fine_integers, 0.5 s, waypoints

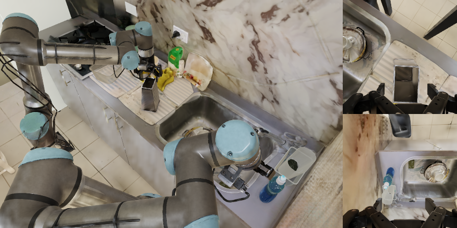R 371 -455 662, 49 -5 -87, 3 100 -4, 87. L 573 232 436, 0 0 -100, -53 85 0, 88. Camera -42 -522 1297, 47 44 -77, 69 -72 0
37109,-45498,66155,201,26278,-601,8722,57312,23185,43611,8714,-30163,63,8760

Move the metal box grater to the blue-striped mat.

37110,-45498,66159,200,26277,-601,8723,57300,23364,39204,8198,-30274,-40,8760
